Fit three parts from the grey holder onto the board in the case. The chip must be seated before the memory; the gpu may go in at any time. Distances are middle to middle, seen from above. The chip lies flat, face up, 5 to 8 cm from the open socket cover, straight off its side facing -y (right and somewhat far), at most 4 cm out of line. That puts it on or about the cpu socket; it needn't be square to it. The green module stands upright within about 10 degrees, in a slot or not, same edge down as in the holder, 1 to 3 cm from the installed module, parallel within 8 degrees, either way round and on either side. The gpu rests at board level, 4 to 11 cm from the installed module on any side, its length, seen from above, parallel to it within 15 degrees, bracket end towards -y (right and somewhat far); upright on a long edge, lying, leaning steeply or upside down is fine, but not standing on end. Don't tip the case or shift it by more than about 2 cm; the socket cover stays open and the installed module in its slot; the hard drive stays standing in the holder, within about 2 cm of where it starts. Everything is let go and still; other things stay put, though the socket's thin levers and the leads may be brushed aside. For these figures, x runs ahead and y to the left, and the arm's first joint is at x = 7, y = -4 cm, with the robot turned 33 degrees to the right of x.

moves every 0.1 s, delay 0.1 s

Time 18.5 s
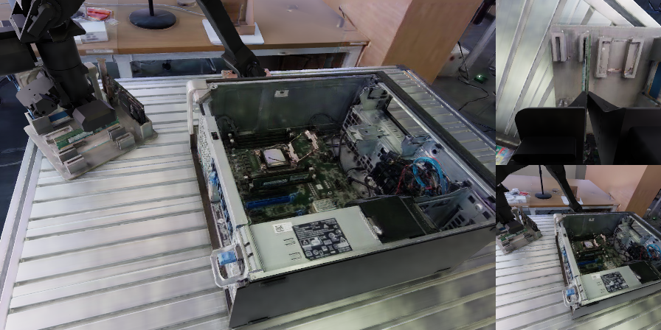C546 R428611373499600503427498569000

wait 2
R502497497
R508489490499501502500
R518479482497503503500
R528469474495504504500
R538462470493504504500
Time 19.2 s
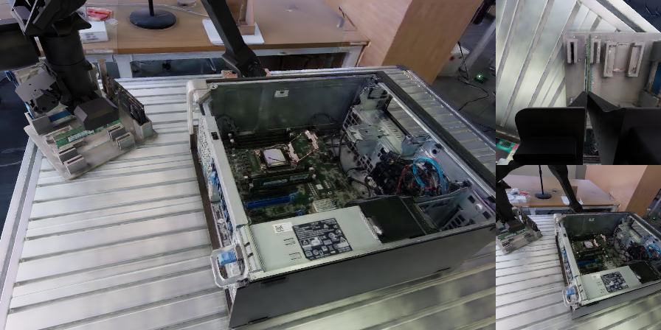C546 R431607369497600501428497570000

R547456469492505505500
R555450469489506504500
R562449474488506502500
R568447481487506501500
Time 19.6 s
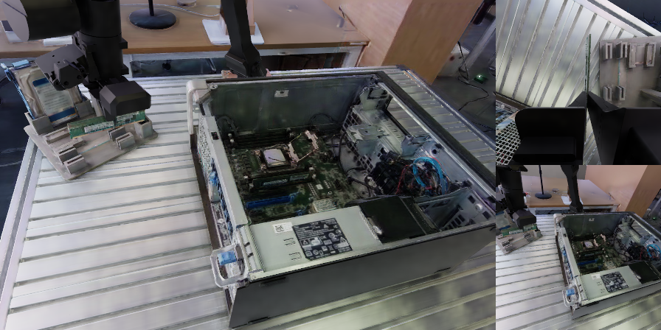C546 R452587355489599489434501575000

R571448489486506499500
R570450497486506497500
R566453505487506496500
R562458512488504494500
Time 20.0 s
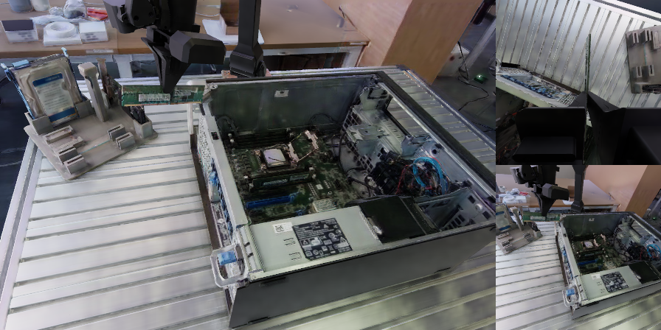C546 R476568350488596474440514579000

R555463516488504493500
R545470518490503493500
R537477517492502494500
R525483515495502495500
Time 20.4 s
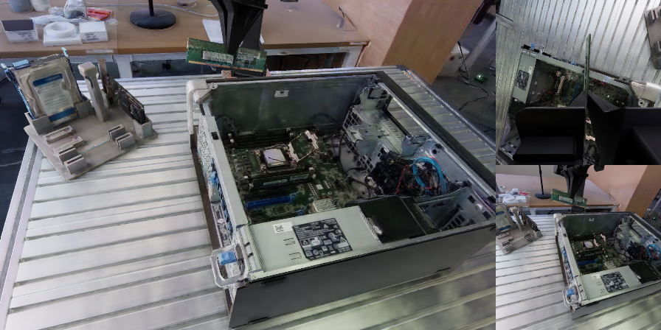C546 R501552356494590458447533578000

R514491510497501497500
R505497504
hold
hold
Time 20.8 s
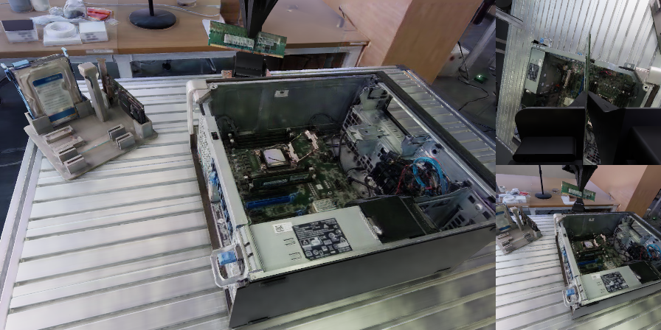C546 R506548359497589454449538577000

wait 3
R503508496502501499500
R511528487507503496500
R523555478514505493500
R532579477519508491500
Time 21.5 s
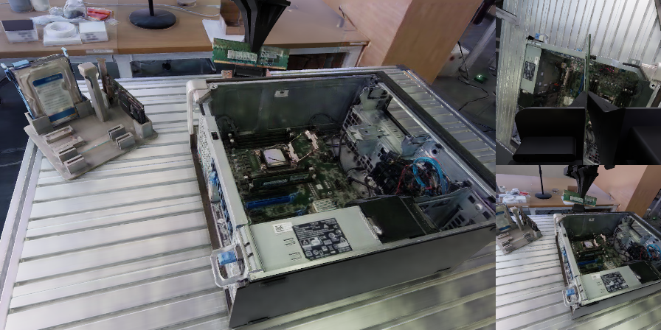C546 R509555355499592460452535581000

R538593485522509493500
R539597498523510495500
R535589511522510498500
R526572517518509500500
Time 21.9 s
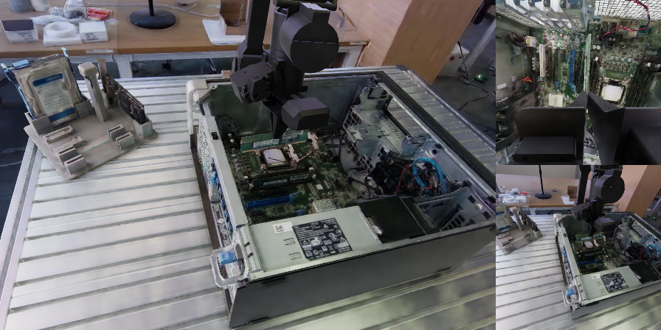C546 R522587351504599485463516592000

R516544514511506501500
R506518507504503500500
R501503501
hold
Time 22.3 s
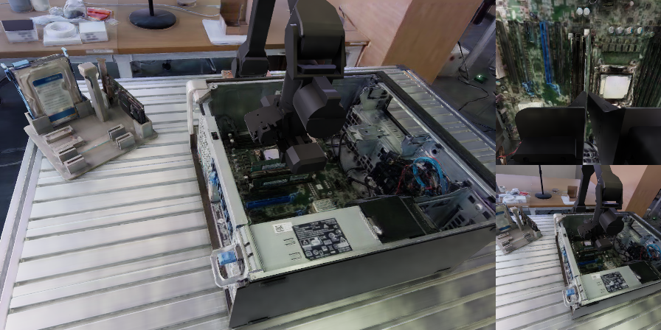C546 R529607356503600502472499596000

hold
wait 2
R501503500
R503507500
R502506500
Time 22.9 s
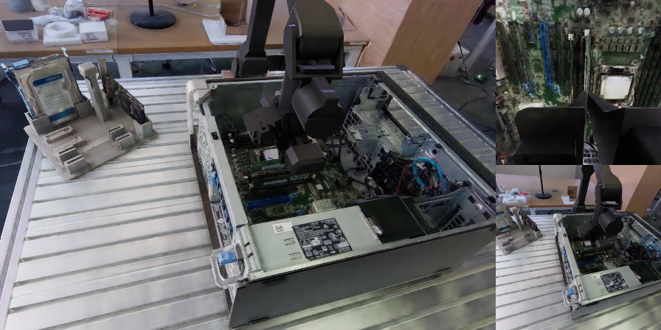C546 R529608356503600501472500596000

R501506500
R500506500501500499500
R499506501
R499503501501500498500
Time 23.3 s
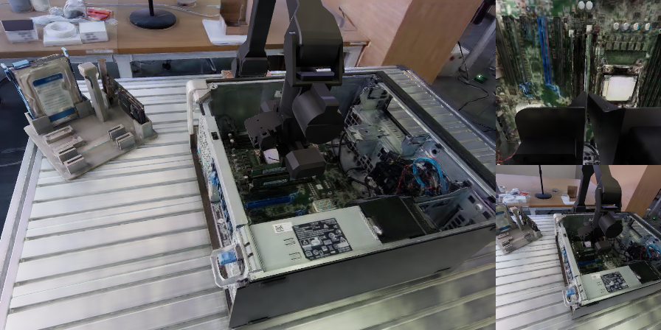C546 R530610356504600501472500596000

R499502500501500497500
R500502501
R499502502
R500501502
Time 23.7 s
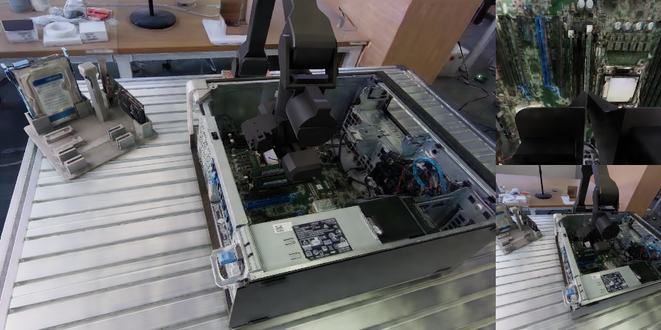C546 R530611356507600502473500596000

R500501501500501499500
hold
R499501502501501498500
R499502501
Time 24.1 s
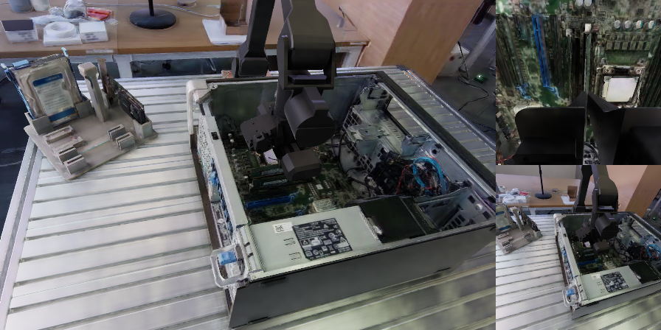C546 R530611356508600503473500596000

R498504499
R498504499
R498503499
R498503499500500502500
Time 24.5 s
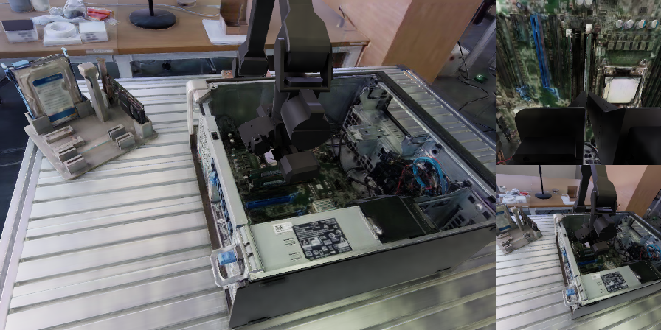C546 R529612356510599503474500596000

R498504500499501504500
R498503500499500504500
R499502500
R499501501500499501500
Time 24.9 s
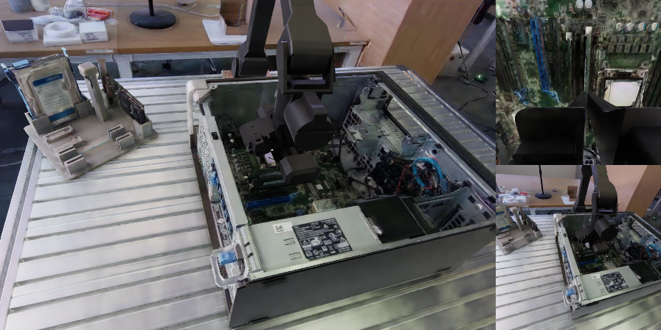C546 R529613356506600502474500596000

R499501502500499502500
R499502502
R499502501500499502500
R501502501499500503500
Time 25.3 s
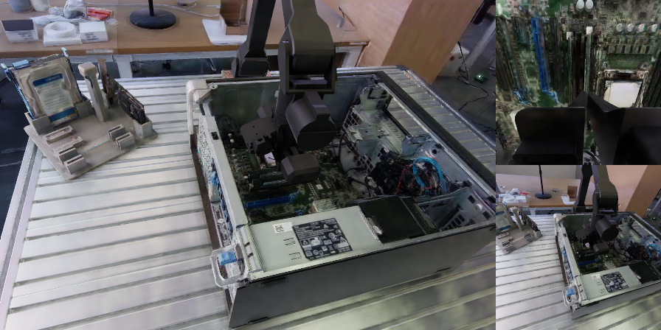C546 R529613356505600502472500596000

R502503501499501504500
R501502501499501503500
R501503502500500502500
R501504501500500502500
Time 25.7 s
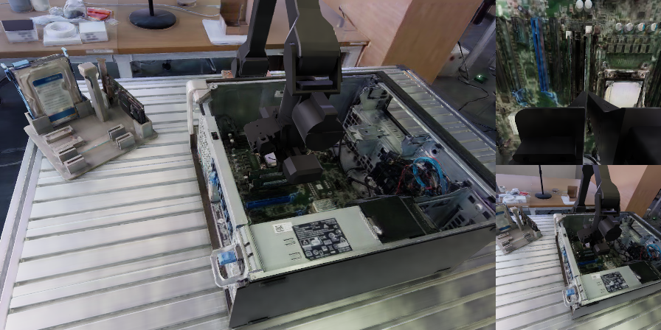C546 R529614356500600500473500596000

R501503501
hold
hold
hold
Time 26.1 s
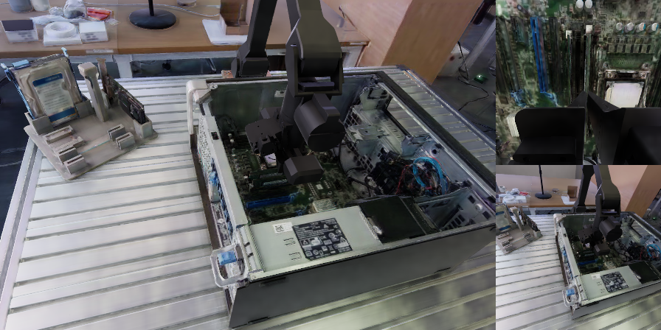C546 R529615356499600500473500596000

R500501500500500500514
R500500501500499500509
R499501501500500501507
hold
hold
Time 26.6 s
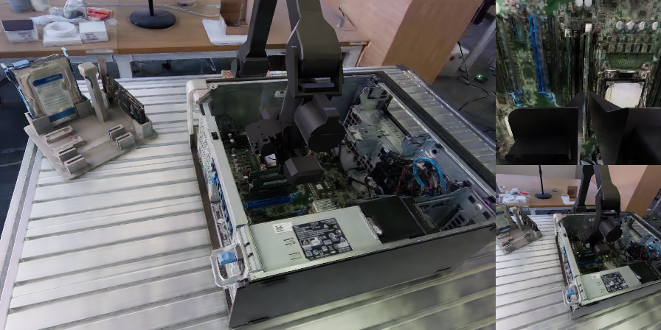C546 R529615356499600500473499596006

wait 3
R500494500
R500488500
R501484500
R500491500
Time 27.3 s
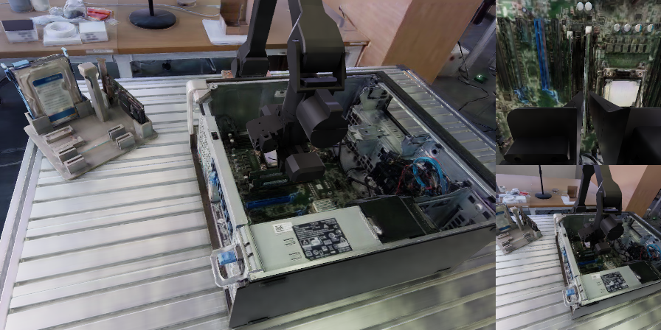C546 R529612356498600500473500596006

R500491500500500500518
R500488501500500500518
R500489500500500500506
R500489500500500500513
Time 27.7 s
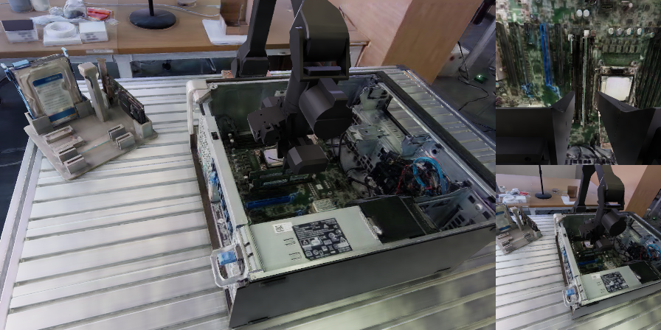C546 R529608356498600500473499596025

R500487499500500500515
R501489500500500500506
R501495500
hold
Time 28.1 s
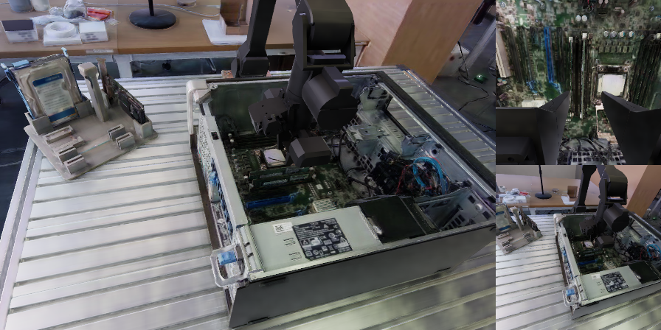C546 R529604356498600501473499596039

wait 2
R498498500499500499500
R492493499498499499500
R483486500497497499500
R475478500495496500500
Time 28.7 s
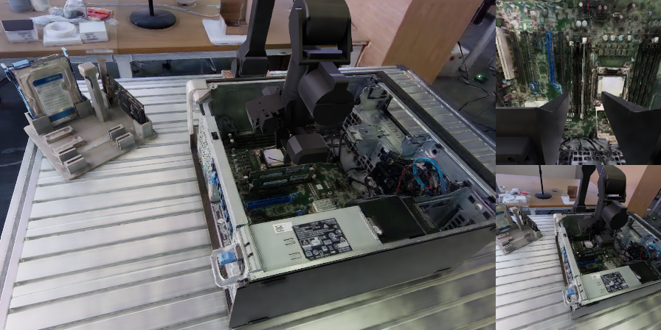C546 R527602356499600498472501596039

R468472503493495500500
R462468506492494501500
R458465511491493502500
R455462517490493504500
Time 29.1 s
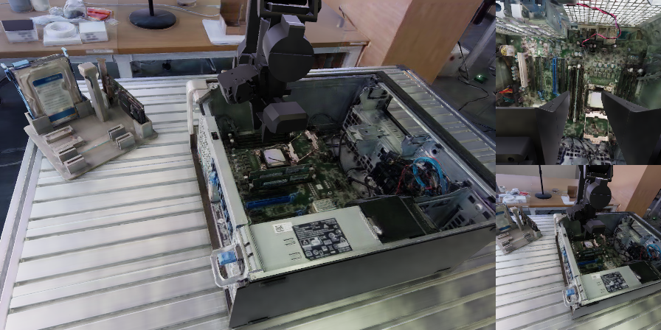C546 R514590358499599489466510593039

R455461523489493506500
R457462529489493508500
R459463535490493509500
R464465539492493511500
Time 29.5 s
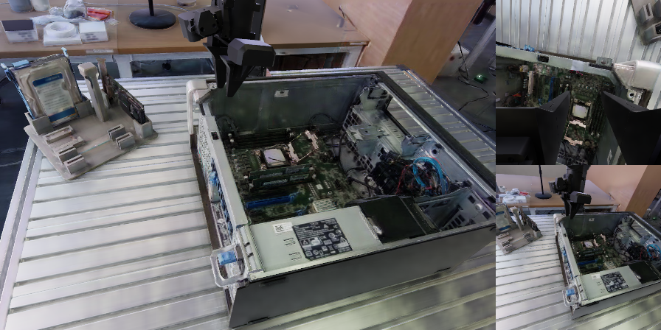C546 R498576366494597475457520588039

R469468542493493513500
R476470544494494514500
R482474544495495514500
R488477541496495514500
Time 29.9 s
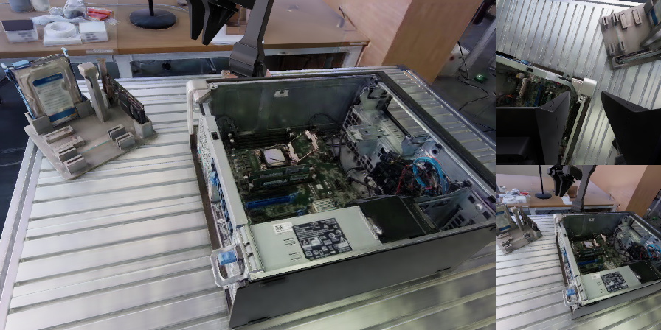C546 R484561385478590463444520581039

R493482538498496514500
R496486532499497512500
R500489526500498510500
R501493519501498508500
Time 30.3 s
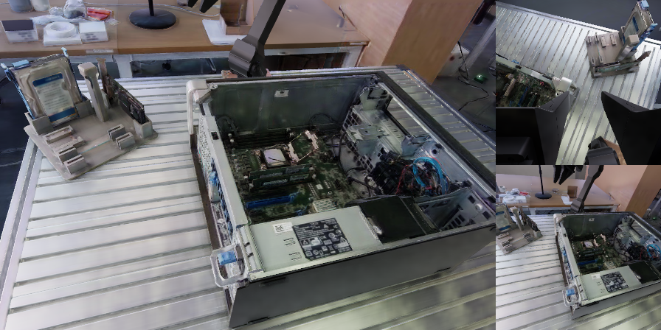C546 R482554399465584459438512577039

R501496511500498505500
R499498505
hold
hold
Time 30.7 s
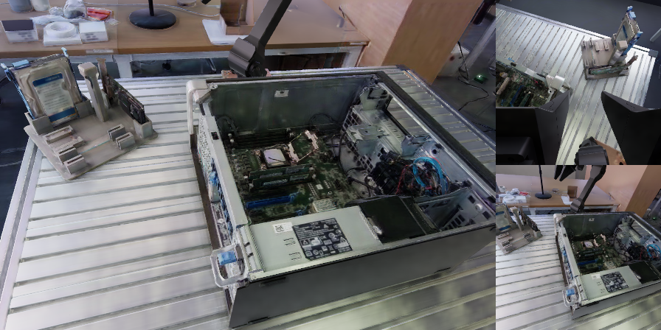C546 R482552403460582459436507577039

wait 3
R499501499502499500500
R496501498504497501500
R493501497505495502500
R490501497507493503500
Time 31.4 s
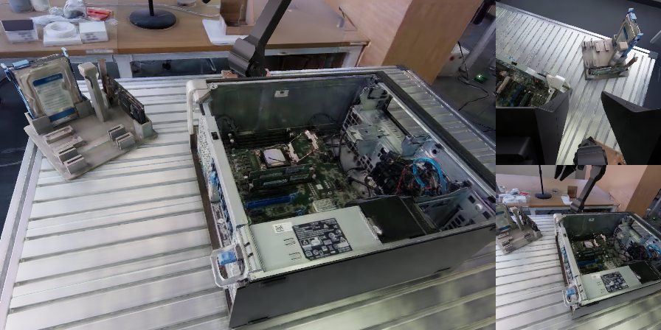C546 R481552403460582459434505575039

R489502497509492503500
R486503496509491503500
R484503496510490503500
R482504496512488503500
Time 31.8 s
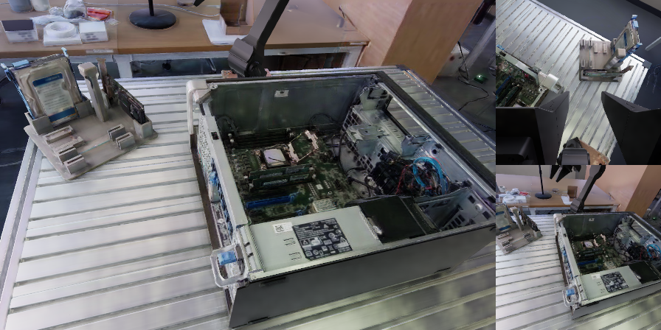C546 R476553402462586465426494567039

R481505496512486503500
R479506497513485503500
R478507497513485503500
R476509497513483502500
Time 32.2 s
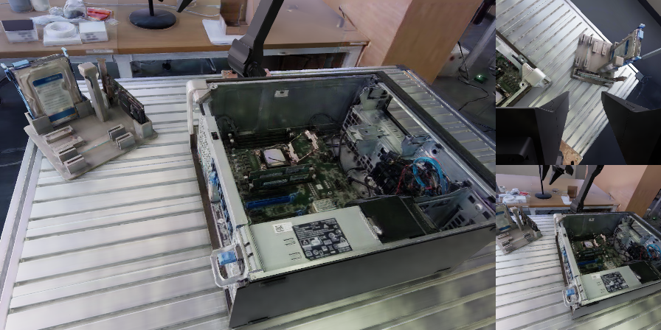C546 R468556400465590474415482549039

R475510498514482501500
R474511499514482500500
R474512500513481500500
R473514502513481499500
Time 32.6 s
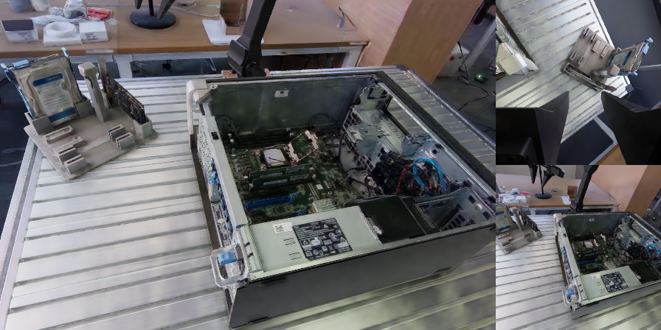C546 R458560399470594482406474522039

R473515503513480498500
R473516505512480497500
R473516505510479497500
R474518506510480496500
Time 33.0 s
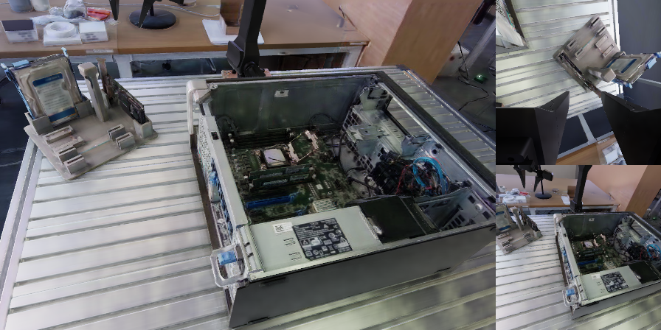C546 R448567401478597491403477491039

R475518507509480496500
R476519509508481495500
R478518510507481495500
R479518510507482495500
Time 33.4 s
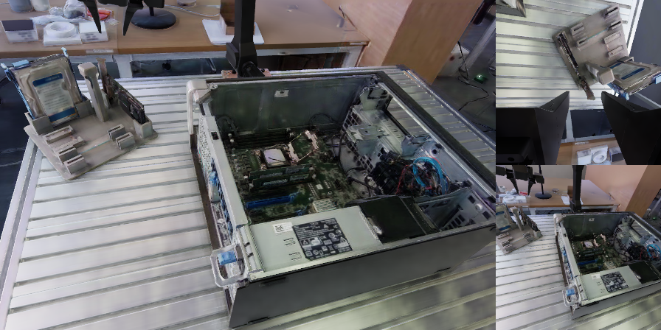C546 R438574405486599497408486463039

R481518510506483495500
R483518510504485495500
R485517510503486495500
R486515509503487496500
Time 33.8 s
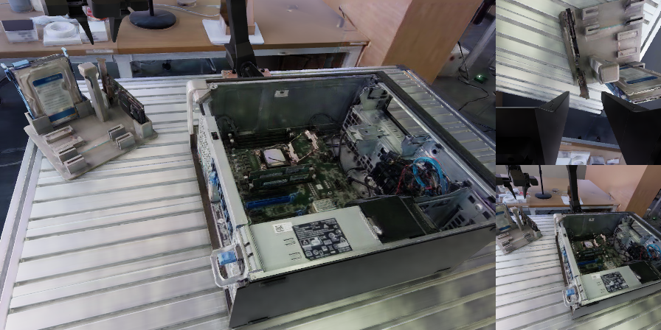C546 R431581409494600501419495442039

R488513508502489496500
R490512507502491496500
R493509506501492497500
R496507505501494498500
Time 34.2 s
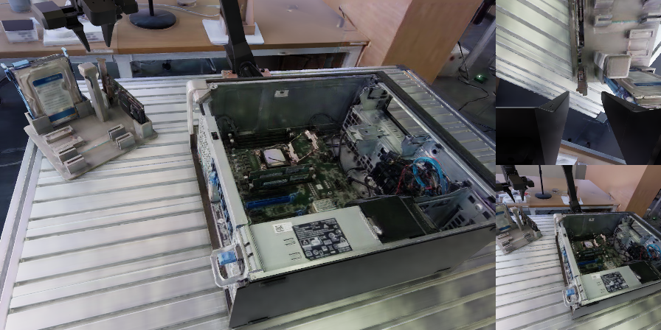C546 R426586412499600503428501431039

R497504503501497499500
R498502501
hold
hold
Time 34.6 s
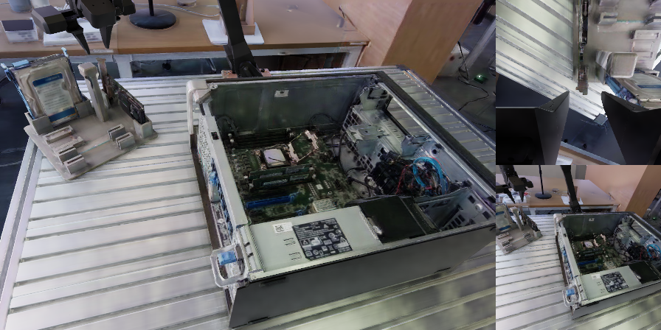C546 R425588413500600503431502428039

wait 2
R500505500
R500511501
R500515501
R501511501
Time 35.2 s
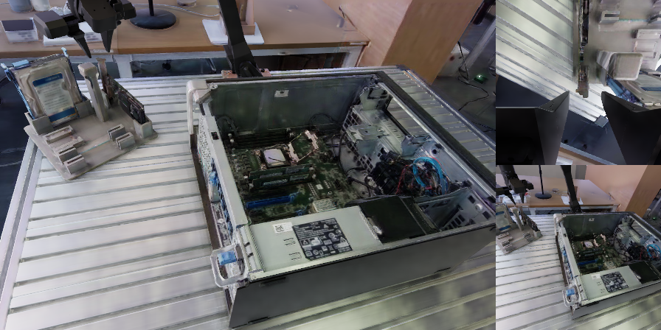C546 R425591413500600504431503428039

R500510501499501499495
R500513501499501499495
R500513501
R500511500
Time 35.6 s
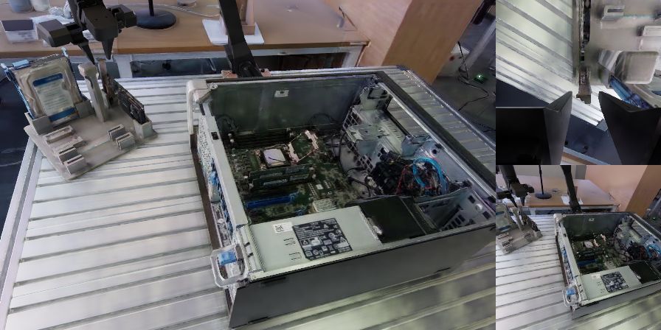C546 R425595413501600503430503428033

R500507500
R500505500500500499466
R501502499500500499466
R500500500500500500480
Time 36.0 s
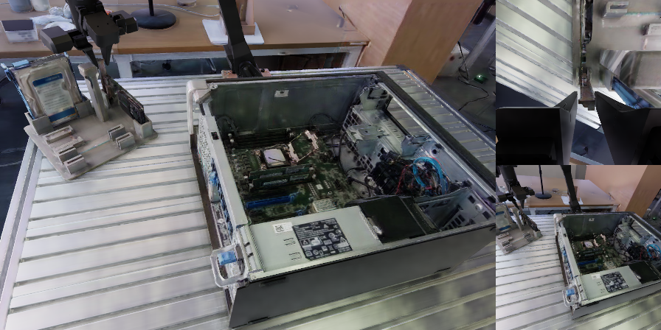C546 R425598413501600503430503428018

R500500500500500500483
R500500500500500500483
R501501500500500500483
R500494500
R500488499
R499490500
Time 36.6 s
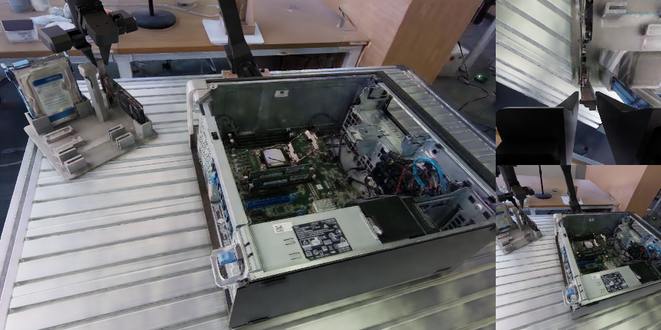C546 R425597413501600503430503428017

R500490500
R501488500
R499484500
R500484501
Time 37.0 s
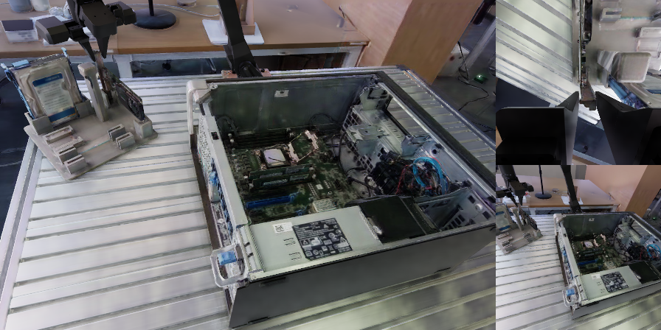C546 R425593413501600503430503428016

R500485501
R500486500
R500492500
R499498500
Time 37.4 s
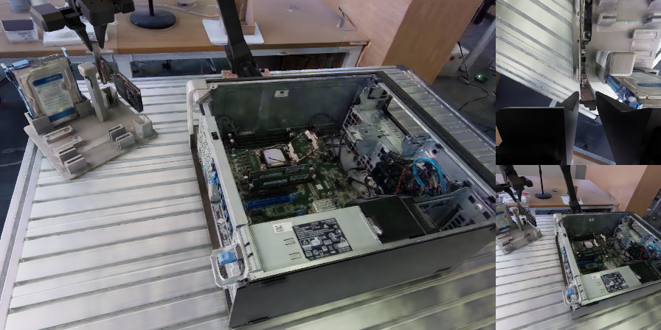C546 R425587413501600503430503428016

hold
hold
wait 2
R500490501499500503490
R501467505497500512490
